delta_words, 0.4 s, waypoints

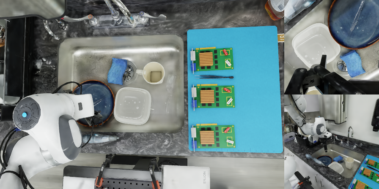R -300 779 27, 3 100 9, -78 -3 63, 88. Camera 865, -13 99 8, 99 13 0

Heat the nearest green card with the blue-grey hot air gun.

R left 18 up 13 near 88 tipnear 3 cw 31 tipleft 2
